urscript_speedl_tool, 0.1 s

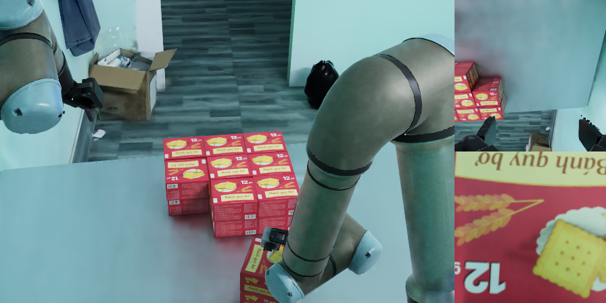R 140 1104 875, -13 99 4, 27 0 96, 74. L -285 615 869, -2 89 45, -100 0 -5, 87. Camera 1137, 0 62 78, 100 0 0

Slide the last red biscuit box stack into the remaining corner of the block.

speedl(in_tool([0.227, -0.039, 0.028, -0.09, 0.00, 0.69]), a=5) # right
rq_move(38) # right
speedl(in_tool([0.000, 0.000, 0.000, 0.00, 0.00, 0.00]), a=5) # left
rq_move(0) # left
